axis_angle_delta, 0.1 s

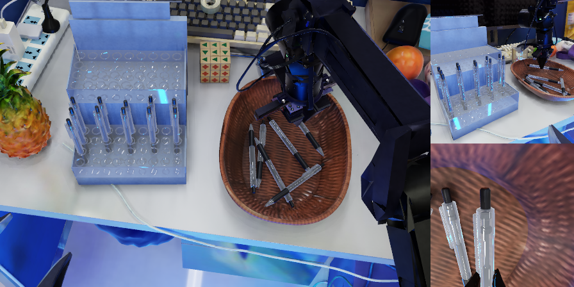R 483 -197 54, 4 -14 -99, 38 -91 15, 9. L 216 185 185, 83 -55 -2, -55 -83 -1, 88. Camera -3 -1 724, 55 -5 -83, -4 -100 4

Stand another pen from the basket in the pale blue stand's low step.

right position: -0.2 0.0 4.3; rotation: 0.43 -0.89 0.12 8.0; gripper: 0.0
left position: 0.0 0.0 0.0; rotation: 0.41 -0.91 0.01 0.1
